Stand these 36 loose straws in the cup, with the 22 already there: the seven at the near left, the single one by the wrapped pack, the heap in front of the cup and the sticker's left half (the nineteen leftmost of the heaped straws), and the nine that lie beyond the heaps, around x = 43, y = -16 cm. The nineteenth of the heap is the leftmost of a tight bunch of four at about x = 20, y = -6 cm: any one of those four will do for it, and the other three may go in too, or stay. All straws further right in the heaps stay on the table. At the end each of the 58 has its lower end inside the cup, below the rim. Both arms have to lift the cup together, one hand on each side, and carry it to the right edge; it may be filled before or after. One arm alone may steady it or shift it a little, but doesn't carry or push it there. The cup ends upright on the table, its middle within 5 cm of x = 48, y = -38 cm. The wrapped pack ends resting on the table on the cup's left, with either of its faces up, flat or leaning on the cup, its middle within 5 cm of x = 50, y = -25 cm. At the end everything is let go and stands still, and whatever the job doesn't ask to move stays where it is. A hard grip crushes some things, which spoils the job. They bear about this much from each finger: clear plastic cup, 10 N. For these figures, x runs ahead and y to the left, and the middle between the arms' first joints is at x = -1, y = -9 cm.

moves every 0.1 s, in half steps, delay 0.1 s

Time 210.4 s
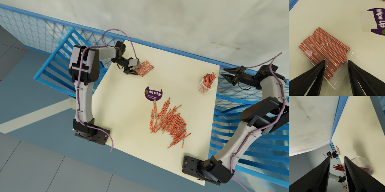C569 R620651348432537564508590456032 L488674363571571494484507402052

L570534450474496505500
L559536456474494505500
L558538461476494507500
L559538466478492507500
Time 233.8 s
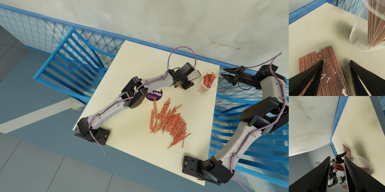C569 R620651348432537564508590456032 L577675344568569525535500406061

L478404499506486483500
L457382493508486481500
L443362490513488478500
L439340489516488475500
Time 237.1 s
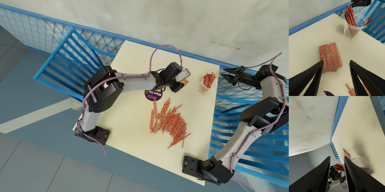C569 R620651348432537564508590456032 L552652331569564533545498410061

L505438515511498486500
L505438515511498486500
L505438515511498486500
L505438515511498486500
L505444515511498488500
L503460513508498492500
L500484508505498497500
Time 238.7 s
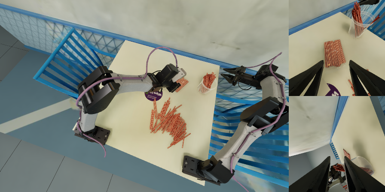C569 R620651348432537564508590456032 L544655331563566541554500416056

L469538481494480507500
L478538487495484505495
L487532495498486502500
L487540493496488501500
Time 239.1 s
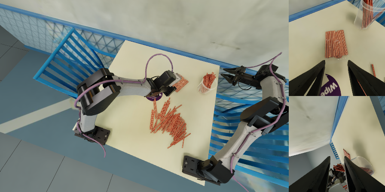C569 R620651348432537564508590456032 L540661329557569543560501420051

L486544491495490503500
L490542490495492505500
L494542490497494505500
L498544491497496505500
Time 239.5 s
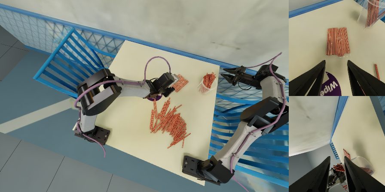C569 R620651348432537564508590456032 L538663329556569546563500423050

L496552491497498505500
L494558490494498507500
L494564490494498507500
L494564490494498509500
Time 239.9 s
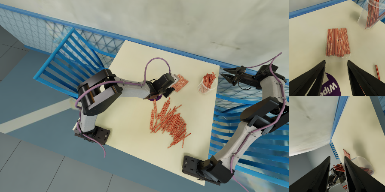C569 R620651348432537564508590456032 L538664329556568547564500423050

L494558490494498507500
L494550490494498507500
L494544490494498507500
L494544490494498507500
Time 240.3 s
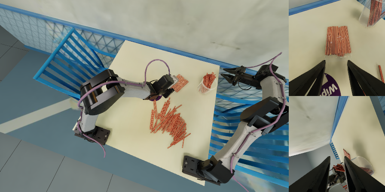C569 R620651348432537564508590456032 L538666329556568547564500423050

L494544490494498509500
L494544490494500509500
L494544490494500509500
L494544489494500509500
L494544489494500509500
L494544490494500509500
L494544490494500509500
L494544489494500509500
L494544489494500509500
L494544490494500509500
L494544489494500509500
L494544489494500509500
L494544490494500509500
L494544490494500509500
L494544489494500509500
L494544489494500509500
L494544489494500509500
L494544490494500509500
L494544490494500509500
L494538490496500507500
L496528491497500505500
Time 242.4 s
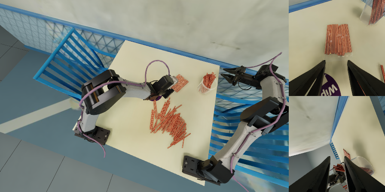C569 R620651348432537564508590456032 L538668328555569546564500423050

L496526491497500505500
L496526491497500505500
L496532489497500505500
L499536485497500505500
L500540482497498505500
L497546485497498505500
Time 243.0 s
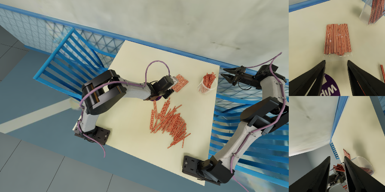C569 R620651348432537564508590456032 L538669328555569546564500423050

L494548489497498505500
L493544494497498505500
L493542494497498505500
L495540497
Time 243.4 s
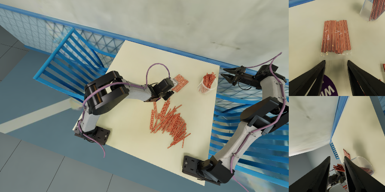C569 R620651348432537564508590456032 L538672327555570546564500423050

L495540495
L493542494
L493544494
L493542494
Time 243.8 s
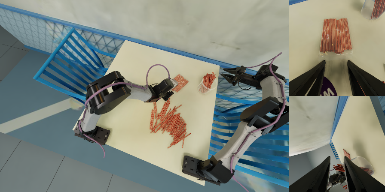C569 R620651348432537564508590456032 L539674327555570546564500423050

L493542494
L493544494
L493542494
L493544494
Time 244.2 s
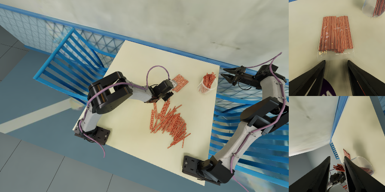C569 R620651348432537564508590456032 L539676327555570546564500423050

L491544494
L490546492497498505500
L488552491494498507500
L486558489494500509500
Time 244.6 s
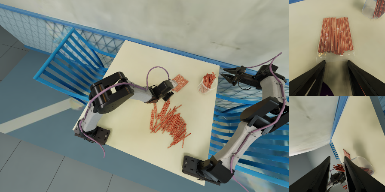C569 R620651348432537564508590456032 L540676328557567548564500424050

L484560488494500511500
L481566486491500512500
L479572483491500514500
L500500500500500500500
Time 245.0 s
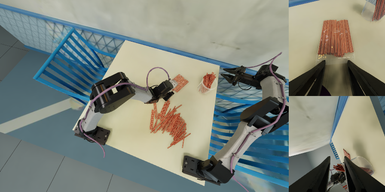C569 R620651348432537564508590456032 L541676328558565549565499424050

L500500500
hold
L498504498
L505508503
L512514511
L525512518
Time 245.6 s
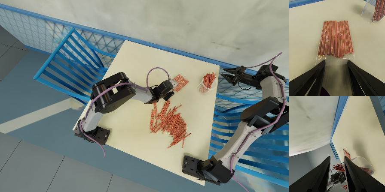C569 R620651348432537564508590456032 L541676329558565549565499424050

L538514525
L540522521496502507500
L539526519494502509500
L537530518494502509500
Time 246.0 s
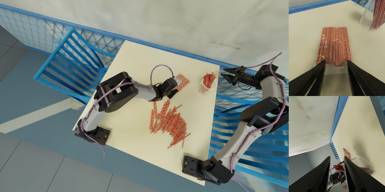C569 R620651348432537564508590456032 L549674333560563550565499424050

L532532513494502509500
L521534509494502509500
L516534503494502509500
L516532503494502507500
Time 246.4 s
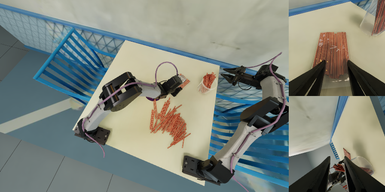C569 R620651348432537564508590456032 L554674336559563550565499424050

L518532504494502507500
L516532503496500507500
L508532500494502507500
L506532499496500507500
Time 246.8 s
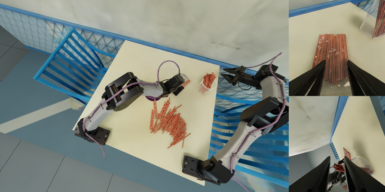C569 R620651348432537564508590456032 L557674337559563550565499424050

L508532502496500507500
L514532503496502507500
L507532504496500507500
L502532500496500507500
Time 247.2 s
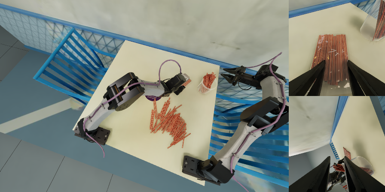C569 R620651348432537564508590456032 L559674338559563550565499424050

L497532497494500507500
L497532497496500507500
L497532497496500507500
L497530497496500507500
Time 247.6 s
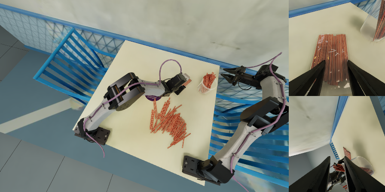C569 R620651348432537564508590456032 L559674338559564550565499424050

L497530497496500507500
L497530497496500507500
L497530497496500507500
L497532497496500507500
L497532497496500507500
L497530497497500505500
L497530497497500505500
L497532497497500505500
L497532497497500505500
L497532497497500505500
L497532497497500505500
L497532497496500507500
L497528497497500505500
L495528497497500505500
L493528496496500507500
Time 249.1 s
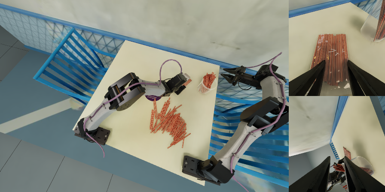C569 R620651348432537564508590456032 L560674339559564550565499424050

L493528494496500507500
L493528494496500507500
L493528494496500507500
L491528494496500507500
L491528494496500507500
L495530497496500507500
L498532498496500507500
L508532500496500507500
L512532503494500507500
L514532501494500509500
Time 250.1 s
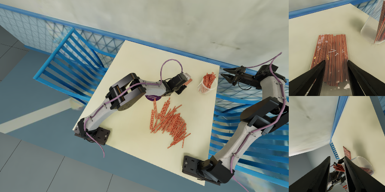C569 R620651348432537564508590456032 L562674340559563550565499424050

L511532498494502509500
L507534497494502509500
L499534494494500509500
L502532492494500509500
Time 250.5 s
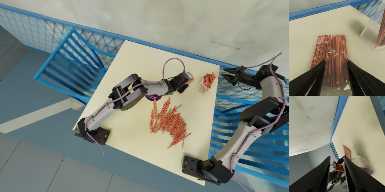C569 R620651348432537564508590456032 L565674342560562550565499424050

L504532493494502511500
L508532493494502509500
L504532493494502509500
L498534489494502509500
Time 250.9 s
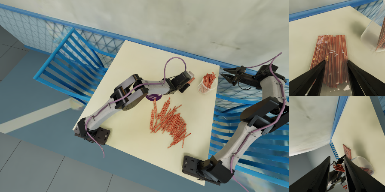C569 R620651348432537564508590456032 L567674343560563550565499424050

L495534487494502509500
L495532487494502509500
L495532487494502509500
L495534487494502509500
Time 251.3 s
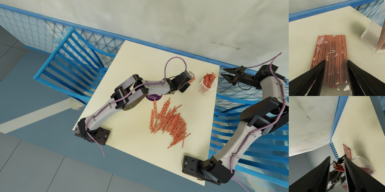C569 R620651348432537564508590456032 L568674343559563550565499424050

L493532486494502509500
L493534486494502509500
L493534486494502509500
L493534486494502509500
L493534486494502509500
L493534486494502509500
L493532486494502509500
L493532486494500509500
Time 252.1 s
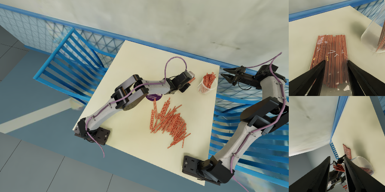C569 R620651348432537564508590456032 L568674343559563550565499424050

L492530488494500509500
L490530488494500507500
L490530488494502507500
L490530488494502507500
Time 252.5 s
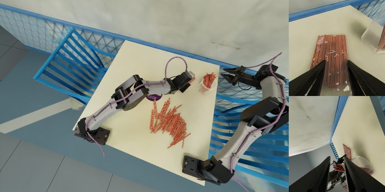C569 R620651348432537564508590456032 L568675343558563551565500424050

L490530488494502507500
L490530488494502507500
L490530488494502507500
L490530488494502507500
L490528488494500507500
L490528490494500507500
L490526490494500507500
L490526490494500507500
L493506492494500507500
L499488496494502507500
L504462499496502507500
L509440504497502505500
L513416507500500500500
L514394509506500493500
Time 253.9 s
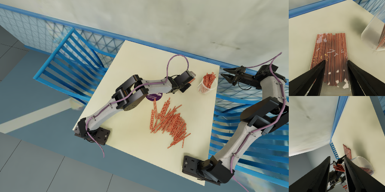C569 R620651348432537564508590456032 L567674342555569547565501424050

L514374511512500484500
L515354514515500479500
L519350516518500475500
L522352519518500475500
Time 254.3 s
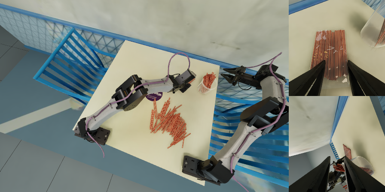C569 R620651348432537564508590456032 L566672341552573545564502423050

L520338519519500471500
L520354519518500473500
L519338516521500472500
L518346518520500474500
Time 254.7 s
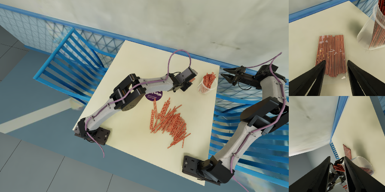C569 R620651348432537564508590456032 L566668341553571546564501423050

L519356516520500476500
L517354518520498474500
L515350518520498474500
L515354518520498474500
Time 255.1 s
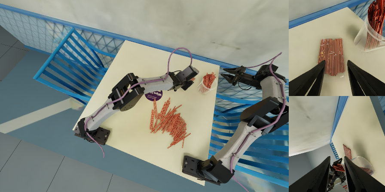C569 R620651348432537564508590456032 L567664340555570546564501423050

L514358519520498476500
L514368519520498476500
L512378519517498477500
L512380519517498477500
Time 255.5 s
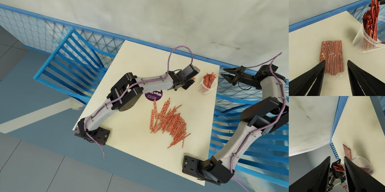C569 R620651348432537564508590456032 L567661340556569547564501423050

L514378519517498477500
L514378519517498477500
L514378519517498477500
L514378519517498477500
L514378519517498477500
L514384519517498477500
L512394519517498479500
L512400519516498481500
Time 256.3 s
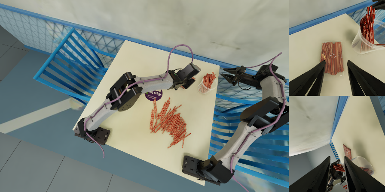C569 R620651348432537564508590456032 L567658340557567547564500423050

L512404519516498481500
L512404519514498481500
L512402519514498481500
L512404519514498481500
L512402519514498481500
L512402519514498481500
L512404519514498481500
L512404519514498481500
L512402519514498481500
L512404519514498481500
L512402519514498481500
L512402519514498481500
L488398508514498483500
L462392498514498483500
L441384489512498484500
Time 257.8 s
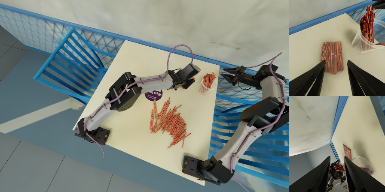C569 R620651348432537564508590456032 L565658339556568547564501423050

L438370493514498481500
L447370497515498477500
L446382494513498478500
L446396496513498480500
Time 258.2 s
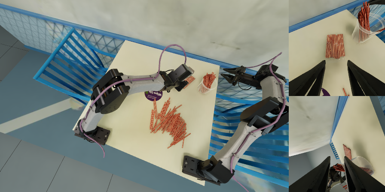C569 R620651348432537564508590456032 L552651333555570546563502423050

L447404497512498482500
L470412506512498482500
L480412508513500480500
L482418508512500482500
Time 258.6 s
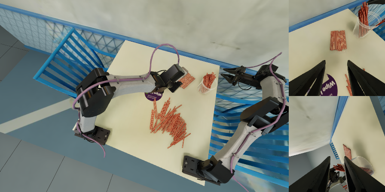C569 R620651348432537564508590456032 L544648330554570547564502423050

L474424507510500484500
L478420507510498482500
L486422509510498482500
L488426510512500484500
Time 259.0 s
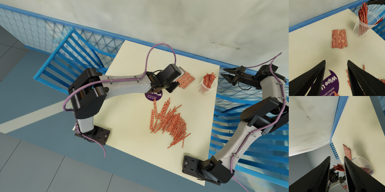C569 R620651348432537564508590456032 L539646328554570547564502423050

L490430510510500484500
L488432510510500484500
L487430512510498484500
L491430512512498484500
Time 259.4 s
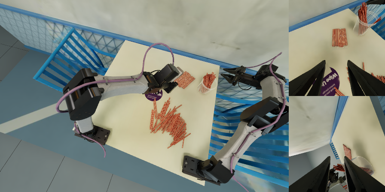C569 R620651348432537564508590456032 L537645327554570546564501423050

L495432513512498484500
L499436514512498484500
L501436515510500484500
L503436515510500484500
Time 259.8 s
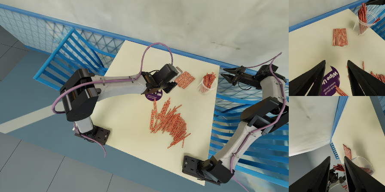C569 R620651348432537564508590456032 L536644327554570546564501423050

L503436515512500484500
L503436515512498484500
L503436515512498484500
L503436515512498484500
L505436515512500484500
L505434513510500484500
L505434513510500484500
L505434515512500484500
L503436515512498484500
L503434515512498484500
L503434515512498484500
L505434515510500484500
L505436513510500484500
L505434513510500484500
L503436515512498484500
L503434515512498484500
L503434515512498484500
L503436515510498484500
L505436515510500484500
L505434513510500484500
L505434515512498484500
L503436515512498484500
L503434515512498484500
L505434515510500484500
L505434513510500484500
L505434513510500484500
L503434515512498484500
L503434515512498484500
L503434515512498484500
L505434515512498484500
L505436515510500484500
L505442513509500486500
L505452513509500488500
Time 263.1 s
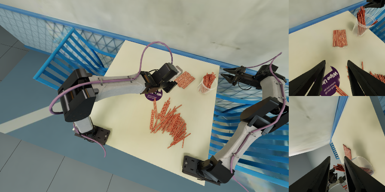C569 R620651348432537564508590456032 L535642327555569547564501423050

L505456513509500488500
L505456513509498488500
L505456513509498488500
L505456513509498488500
L506456511507500487500
L506456511507500487500
L504460511506500489500
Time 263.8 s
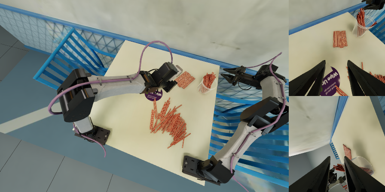C569 R620651348432537564508590456032 L535641327556568547564501423050

L504468509506500491500
L504472509506500493500
L504472509506500493500
L502472509506500493500
L505472507506500493500
L505472507506500493500
L504472509506500493500
L505472507506500493500
L505472507506500493500
L505472507506500493500
L505472507506500493500
L505472507506500493500
L505474507504500493500
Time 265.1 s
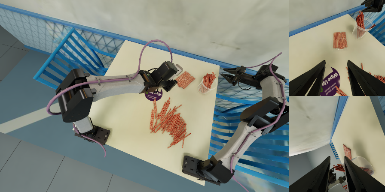C569 R620651348432537564508590456032 L536640328557567548564501423050

L505476507504500493500
L505476507504500493500
L503476507504500493500
L503476507506500493500
L503478507506500493500
L503478507503500495500
